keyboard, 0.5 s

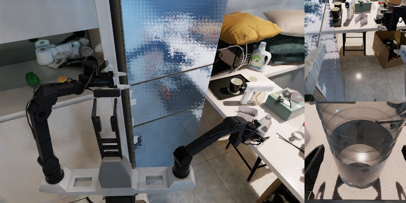R 692 1071 881, 86 24 45, 46 1 -89, 101. L -137 661 876, 95 16 28, 28 0 -96, 101. Camera 1118, 0 68 74, 100 0 0

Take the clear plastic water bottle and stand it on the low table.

R> a43 r22 s23 k2 j3
